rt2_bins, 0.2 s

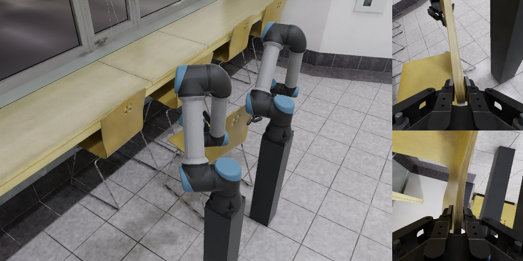R 253 -429 -82, 14 92 -37, -97 4 -26, 13. L 314 -77 39, -10 -72 -69, -87 40 -29, 13. Camera -466 1230 1249, 44 -65 -62, -83 -56 0

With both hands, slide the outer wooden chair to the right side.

0 129 137 128 128 127 129 255 128 137 128 128 128 128 254
